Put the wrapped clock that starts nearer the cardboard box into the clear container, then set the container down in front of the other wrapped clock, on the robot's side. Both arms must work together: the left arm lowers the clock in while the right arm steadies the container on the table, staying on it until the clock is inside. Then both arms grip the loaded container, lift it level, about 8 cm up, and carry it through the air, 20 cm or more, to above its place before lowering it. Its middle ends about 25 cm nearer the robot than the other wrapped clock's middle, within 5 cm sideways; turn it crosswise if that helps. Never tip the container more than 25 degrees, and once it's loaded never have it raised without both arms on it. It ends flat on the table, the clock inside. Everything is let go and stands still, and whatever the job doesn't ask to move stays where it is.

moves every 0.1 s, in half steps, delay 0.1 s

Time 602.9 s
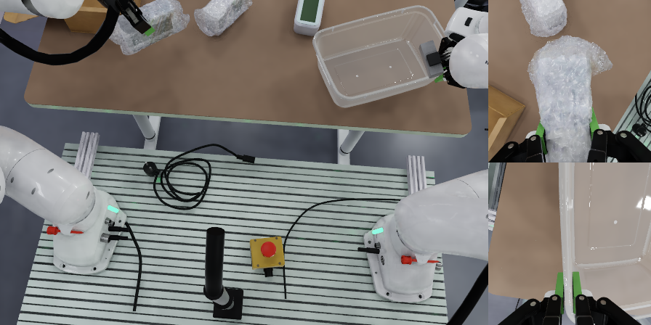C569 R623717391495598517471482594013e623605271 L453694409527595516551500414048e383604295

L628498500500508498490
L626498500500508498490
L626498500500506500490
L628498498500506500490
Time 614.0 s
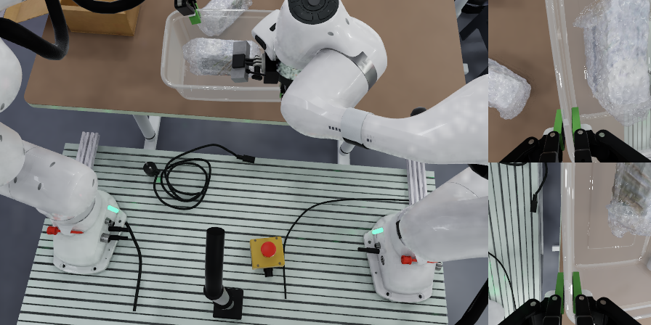C569 R515696364500598518503482598012e605601278 L466696415525595481495482402013e404602321

R432526483500506498490 L442526497500506500490
R459548491500504498490 L462548499
R490564497 L490564503
R498564498 L496562504
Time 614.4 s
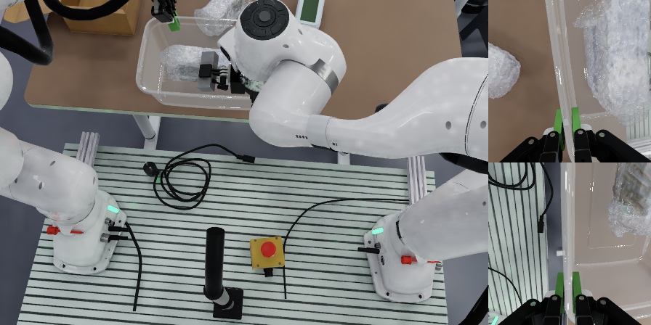C569 R507704362501598518505482598012e599599285 L459704414524595480493481402013e403601320

R502556500 L500554504
R502552500 L500552504
R502542500 L500542504
R502534500 L500534504
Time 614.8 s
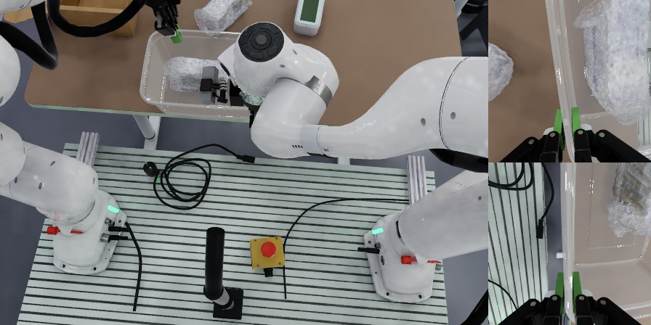C569 R508715362501598518505482598012e596599289 L459715414524595480493481402013e404602324

R500522500 L500522504
R500516500 L500516502
R502508500 L500508502
R502506500 L502504502
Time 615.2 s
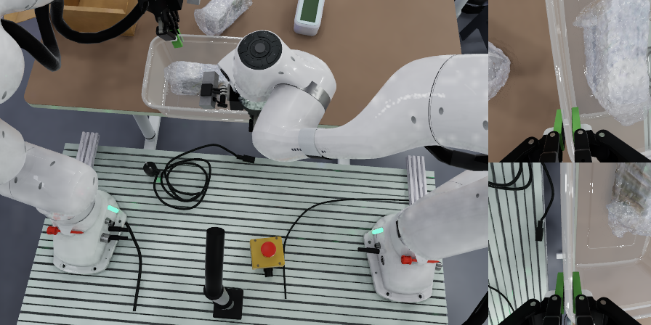C569 R507717363501598518505482598012e594599290 L459717414524595480493481402013e404602325

R502506500 L502504502
R502506500 L502504502
R502506500 L502504502
R502506500 L502504502
R502504500 L502504502
R502504500 L502504502
R502504500500502500536 L500502502502502498536
R502502500500502500536 L500502502502502498536
R502500498500500500535 L500500502500500500535
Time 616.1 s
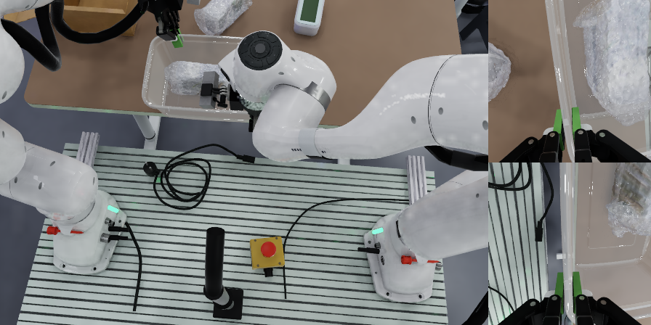C569 R508718363502598518506482598027e594599290 L458718414525595481492482402029e404602325

R494494496500498502526 L502494502500498500525
R498480494500500502517 L498478504500500500515
R499466492498500500508 L492468505
R499442486498498500539 L485444507500500500539
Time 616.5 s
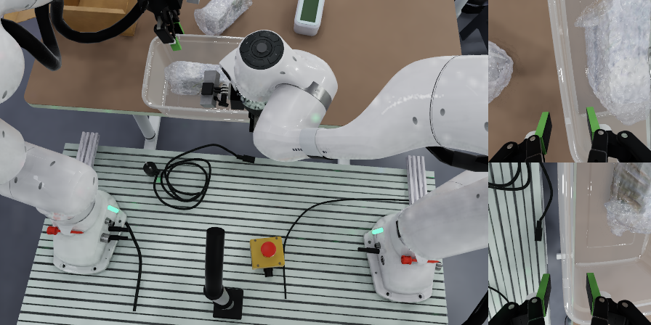C569 R508715363501598518506482598048e596599288 L458715415525595481493482402049e404602324

R497430482498500500539 L481432512500500500539
R499428482500500500537 L483428511500500500537
R499434482500500500528 L485432511498500500527
R497454488498500500519 L489454507498500502516
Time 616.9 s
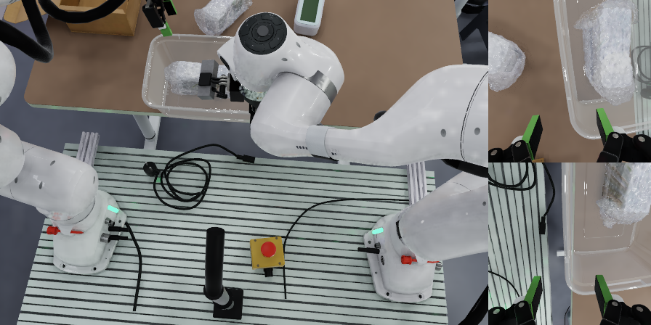C569 R508701360501598519506481598078e600600282 L455702418525595481493482402082e402601321

R499468492498498500509 L490468505500500502507
R498488494 L496488500
R498494494 L498494496
R500498494 L498496496
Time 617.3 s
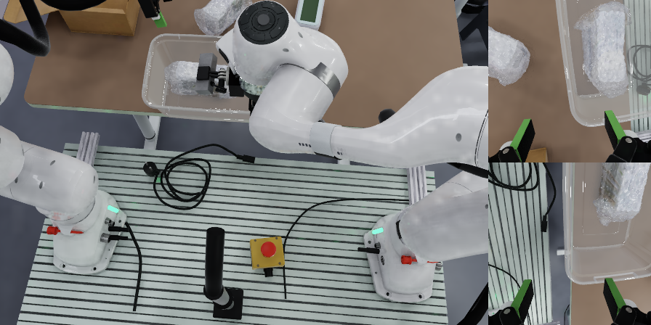C569 R508697359502598518505482598087e602600281 L454698419525595481493482402088e402601321

R500498496 L498496498
R498498496 L500496498
L500496498
hold
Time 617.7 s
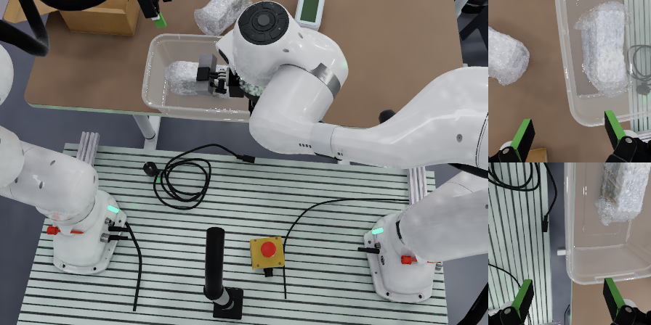C569 R507697359501598518505482598087e602600280 L454698419525595481493482402088e402601321

hold
hold
hold
hold
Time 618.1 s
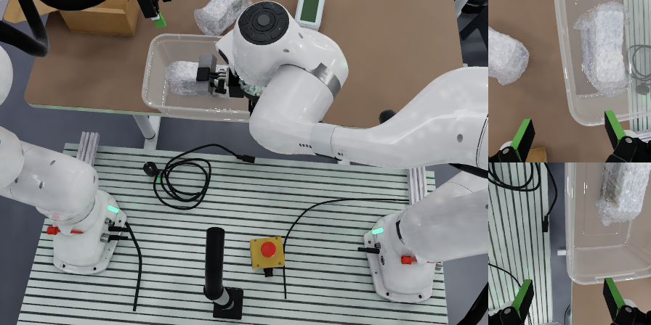C569 R507697359501598518505482598087e602600280 L454698418524595481493482402088e402601320

hold
hold
hold
hold
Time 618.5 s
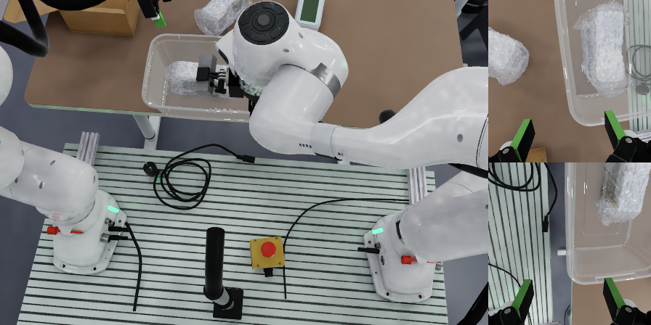C569 R507697359501598518505482598087e602600280 L454698418524595481493482402088e402601320

hold
hold
hold
hold
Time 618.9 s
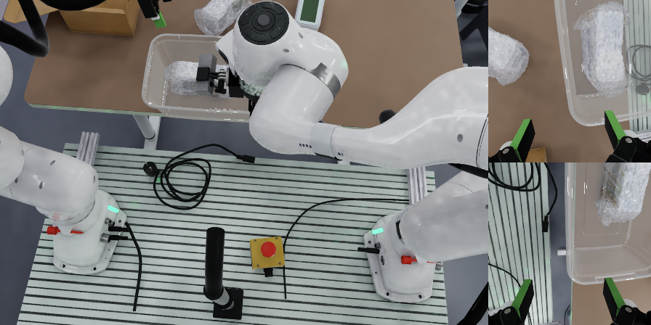C569 R507697359501598518505482598087e602600280 L454698418524595481493482402088e402601320

done
